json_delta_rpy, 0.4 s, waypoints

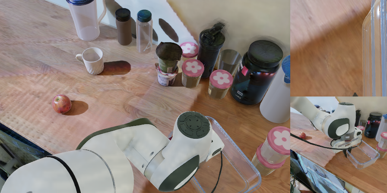R 378 -204 47, 9 -5 -100, 85 -52 10, 9. Camera 41 -239 882, 52 28 -81, 48 -88 0

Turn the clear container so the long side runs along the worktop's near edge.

{"arm": {"position": {"x": -5.4, "y": 1.6, "z": 8.0}, "rotation": {"roll": -0.2, "pitch": -0.3, "yaw": 0.2}, "grip": 0.00}}
